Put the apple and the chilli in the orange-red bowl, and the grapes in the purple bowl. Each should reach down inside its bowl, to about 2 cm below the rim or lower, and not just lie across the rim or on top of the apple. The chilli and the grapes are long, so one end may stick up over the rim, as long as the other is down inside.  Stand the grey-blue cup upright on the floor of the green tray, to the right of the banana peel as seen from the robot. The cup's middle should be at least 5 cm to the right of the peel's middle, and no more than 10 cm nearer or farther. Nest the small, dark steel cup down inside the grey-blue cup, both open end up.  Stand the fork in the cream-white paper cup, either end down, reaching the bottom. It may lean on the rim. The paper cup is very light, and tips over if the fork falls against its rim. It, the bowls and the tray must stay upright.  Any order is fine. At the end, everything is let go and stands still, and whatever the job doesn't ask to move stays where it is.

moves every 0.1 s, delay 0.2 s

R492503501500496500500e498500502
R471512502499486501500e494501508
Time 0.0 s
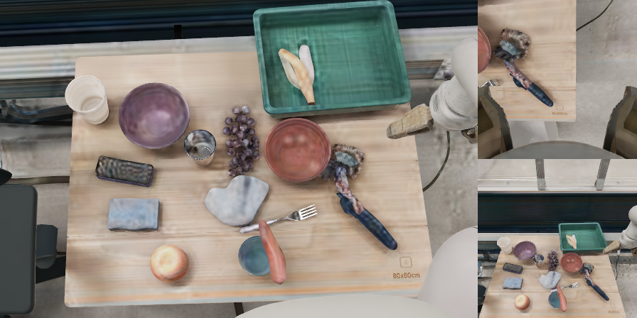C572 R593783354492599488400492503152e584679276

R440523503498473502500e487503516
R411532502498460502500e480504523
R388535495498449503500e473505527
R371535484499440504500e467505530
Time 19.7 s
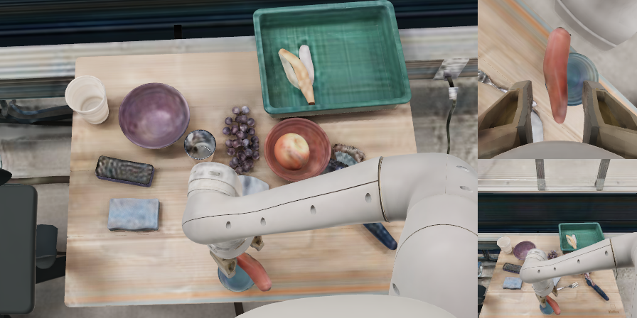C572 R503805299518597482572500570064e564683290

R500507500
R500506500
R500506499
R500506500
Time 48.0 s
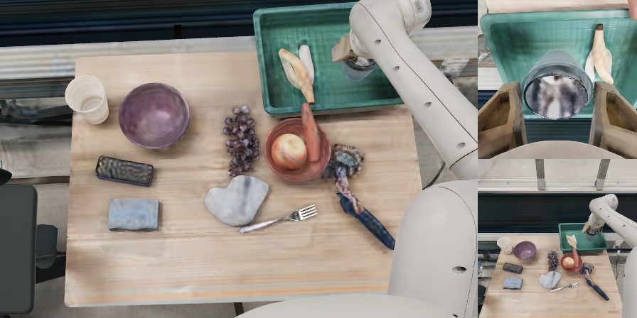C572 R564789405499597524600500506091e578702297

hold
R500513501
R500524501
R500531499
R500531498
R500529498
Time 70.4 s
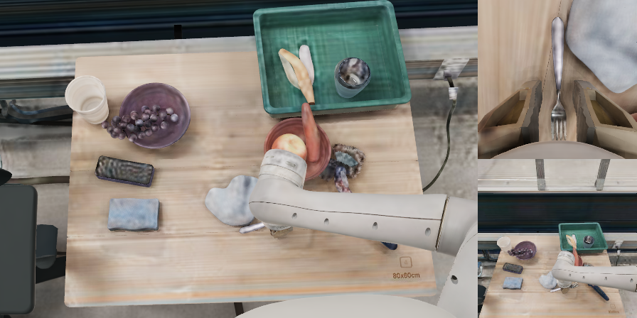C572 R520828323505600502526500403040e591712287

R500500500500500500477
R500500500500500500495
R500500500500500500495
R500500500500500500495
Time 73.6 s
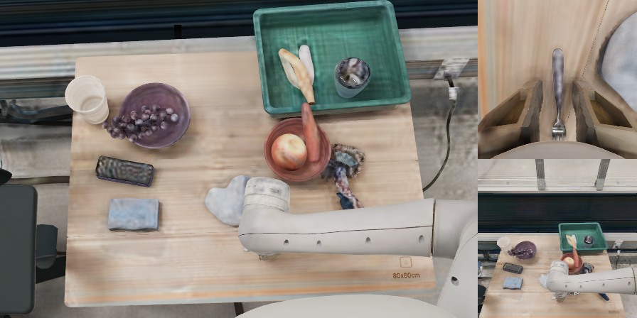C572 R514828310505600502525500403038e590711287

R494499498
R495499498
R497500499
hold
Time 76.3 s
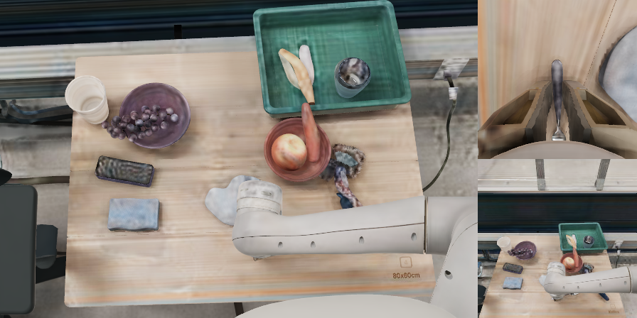C572 R512829309505600502526500404012e588712290

R500499501500500500489
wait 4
R500490501
R500480500
R492470508
R484465516
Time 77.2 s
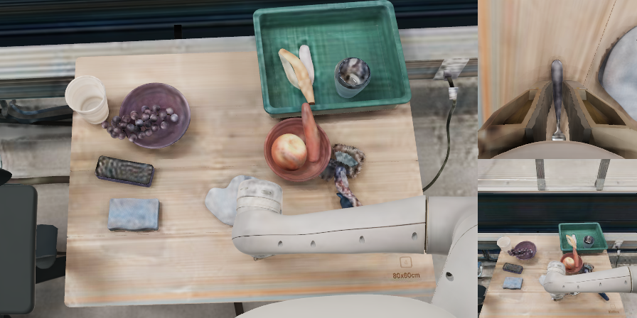C572 R512826309505600501527500404012e587710289

R478463519
R477464518
R477464518
R477464517
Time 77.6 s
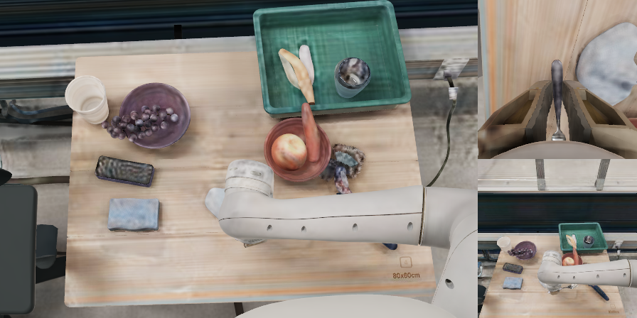C572 R506813314506600501526500403012e584704288

R486479510e486483501
R494493504e493488499
hold
hold
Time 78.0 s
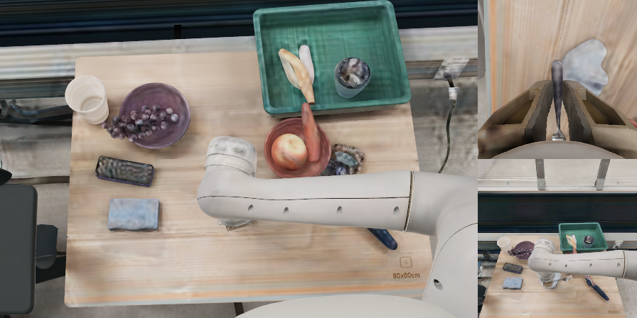C572 R499802319505600501526500403012e579699290

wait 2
R493501502499500503490e498501502
R473501509496501509490e492503510
R446499521494504516490e482506520
R421494534492507523490e472510530
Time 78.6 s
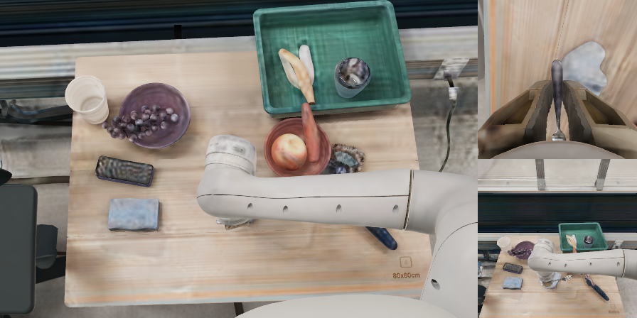C572 R496802320501600500526500403012e577698291

R404486549492510529490e463512535
R394475565494512532490e456512536
R391464579497514533490e450513536
R394454590501516533490e446513534
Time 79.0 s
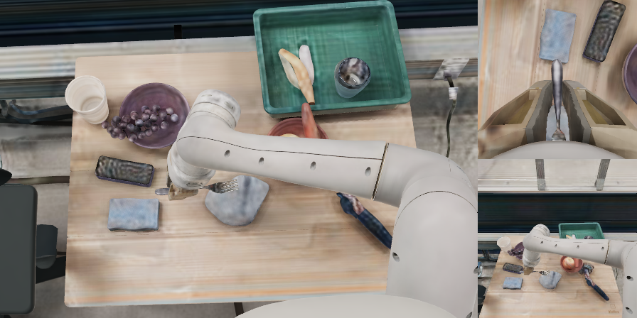C572 R461796335464593490515495401012e565701301

R405447593504517531490e446512529
R421444587505516527490e448510523
R438447575506514522490e454509518
R456457557505511516490e464507512
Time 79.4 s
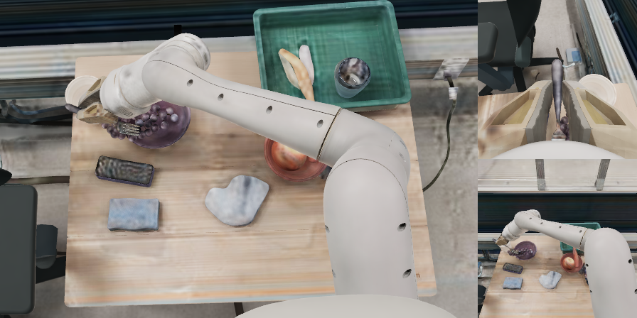C572 R418774371424565504493498400012e544706312

R475475533503506510490e478505507
R490493512502502503490e491503503
R498502503
hold
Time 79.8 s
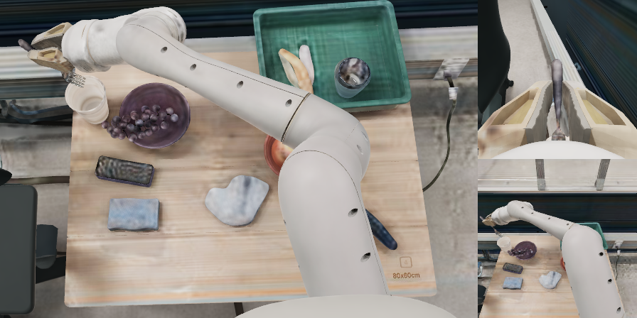C572 R401759391414547519480501402012e531708316

hold
hold
hold
hold
hold
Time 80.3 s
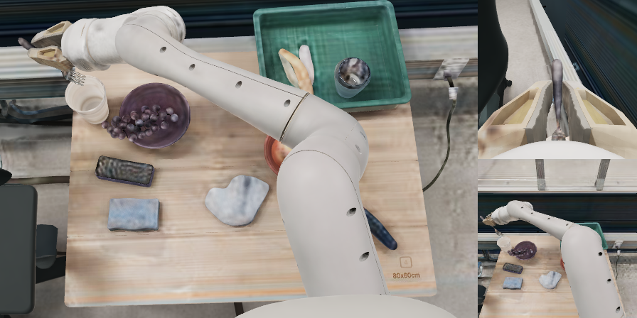C572 R401759391414547519480501402012e531708317

hold
R500514500
R501527499
R501536499
R502536500
R501536499
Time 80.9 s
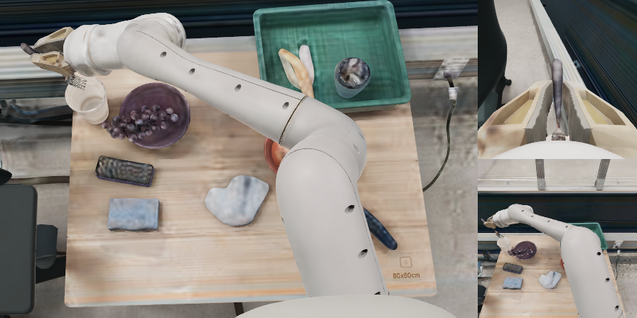C572 R401765391414547519479501402012e531711318

R501536499
R501536499
R501535499
R501521499
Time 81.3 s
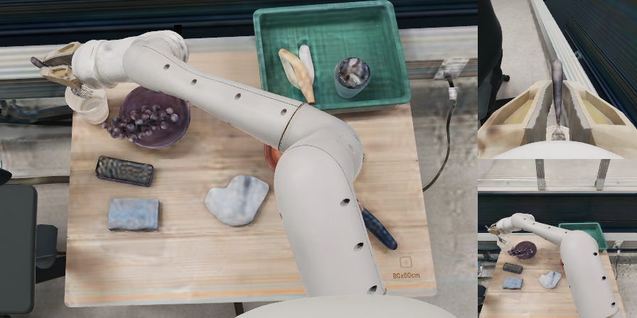C572 R401781391414547519480501402012e531719320

R502518499
R503518500
R504521500
R502514500
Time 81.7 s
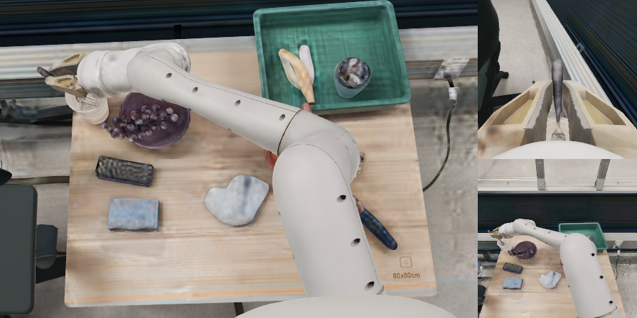C572 R401789390414547518480501402012e531724321

R502510501
R502509501
R503509501
R503507501
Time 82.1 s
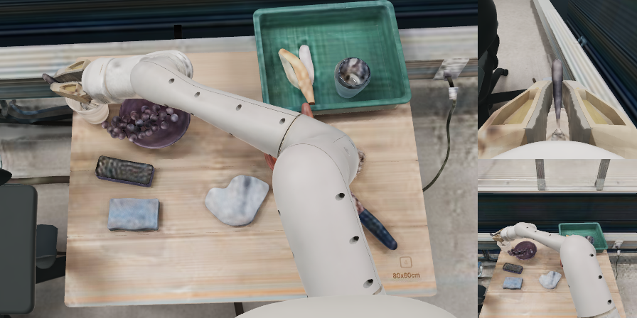C572 R402795390414547518480501402012e531728322

R502506501
R502505501
R502505500
R502505501
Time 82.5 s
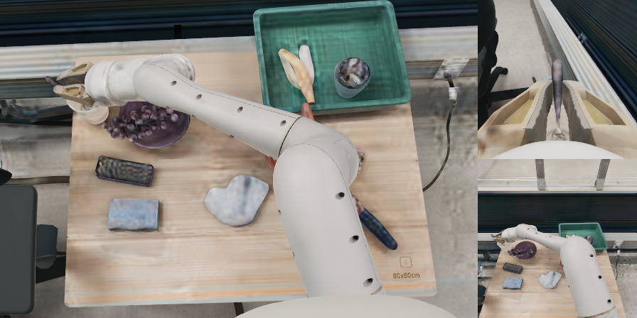C572 R403798390414547518480501402012e532730322

R501505500
R501503500
hold
hold
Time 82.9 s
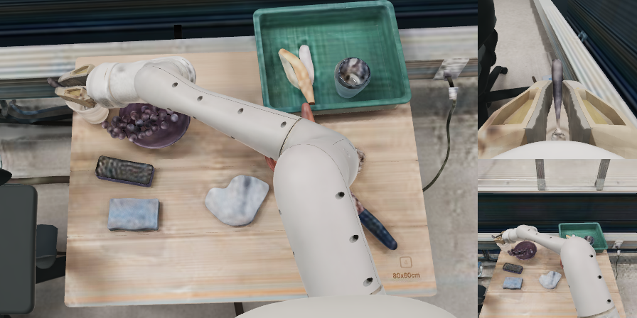C572 R403799390414547518480501402012e532731322

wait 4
R500500500500500500523
R500500500499500500523
R500500500500500500517
hold
hold
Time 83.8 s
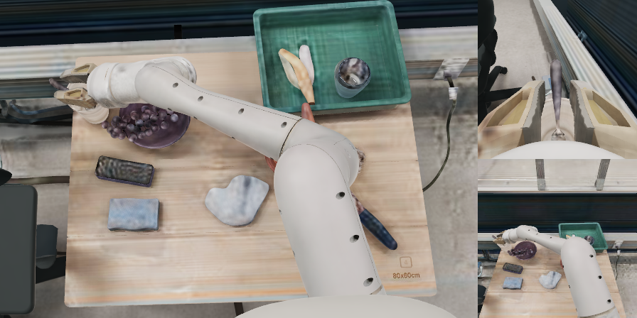C572 R403799390414547518480501402032e532731322

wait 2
R500477500
R500455500
R507452497500500501529
R514464492500500500529
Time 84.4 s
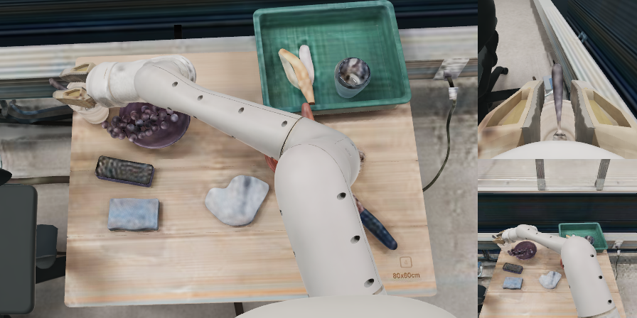C572 R403795390414547518479500402034e533728322

R518471489500500500540
R517468489501500500530
R511480494500500500517
R503490499
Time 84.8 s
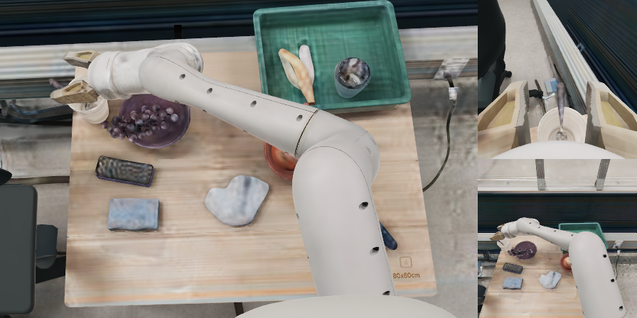C572 R410780386414547518480500402086e539718318

R499498500
R499498499
R499498500
R499498499
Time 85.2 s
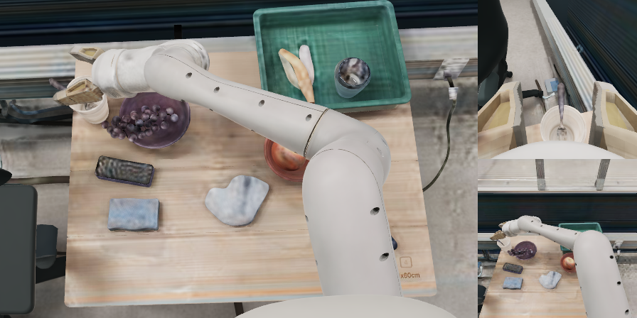C572 R411778386414547518479501402090e541715317

R498498499
R498498500
hold
R499498499
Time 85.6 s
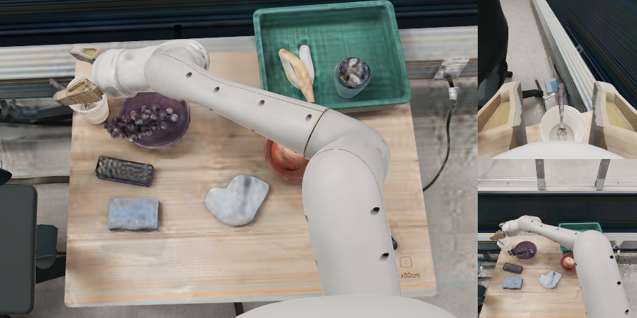C572 R411778386414547518480501402090e541715317

R499499499
R499499499
R498498499
R498498499
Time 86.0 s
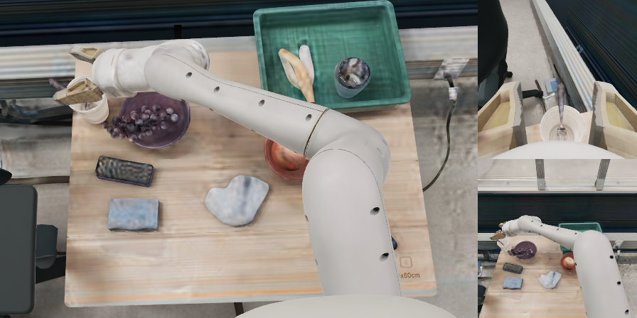C572 R411777386414547518479501402090e541715317

R499499499
hold
R499498499
R498498499
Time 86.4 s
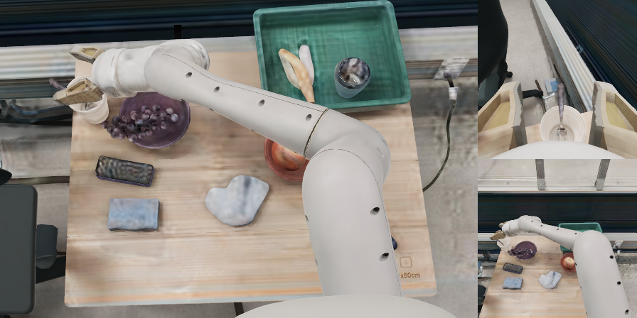C572 R411777386414547518479501402090e541715317

R498499499
hold
R499498499
R499498499
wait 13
done
